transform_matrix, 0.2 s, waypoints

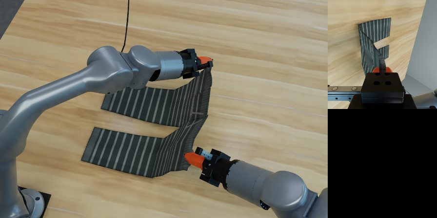R 186 -39 277, 32 65 -69, 2 72 69, 12. L 450 -38 274, 55 -59 -59, 2 71 -70, 12. Camera 28 -7 918, 38 8 -92, 20 -98 0
right matrix: -0.949 0.023 0.316 0.186 0.235 0.720 0.653 -0.039 -0.212 0.694 -0.688 0.277; gripper: 0.012
left matrix: -0.835 0.018 0.550 0.450 -0.375 0.712 -0.593 -0.038 -0.402 -0.702 -0.588 0.274; gripper: 0.012

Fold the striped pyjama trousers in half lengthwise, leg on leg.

right matrix: -0.949 0.023 0.316 0.186 0.229 0.739 0.634 -0.046 -0.219 0.674 -0.706 0.269; gripper: 0.000
left matrix: -0.839 0.023 0.543 0.449 -0.361 0.724 -0.588 -0.048 -0.407 -0.689 -0.599 0.264; gripper: 0.000
